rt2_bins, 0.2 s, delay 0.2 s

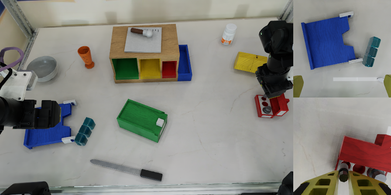R 329 -356 55, 3 -25 -97, -99 -13 0, 9. L 199 315 181, 41 3 -91, -1 -100 -4, 93. Camera -41 14 619, 54 4 -84, -1 -100 -5

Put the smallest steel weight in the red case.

0 128 128 128 128 128 128 255 128 128 128 128 128 128 0
